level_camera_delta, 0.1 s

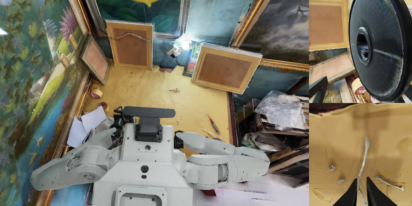R 160 1287 359, -2 100 0, -98 -2 18, 13. L -233 1188 584, 6 38 92, -2 92 -38, 89. Camera 1325, 1 87 49, 100 -1 0

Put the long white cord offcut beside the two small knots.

R504505487498500498497
